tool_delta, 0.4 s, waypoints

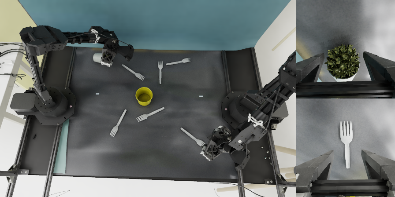R 261 882 129, -18 98 13, -63 -1 -77, 45. L -227 916 596, -28 96 7, -19 2 -98, 65. Camera 951, 0 93 36, 100 0 0

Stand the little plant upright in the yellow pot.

R500500500500500500499 L500501501500500500460
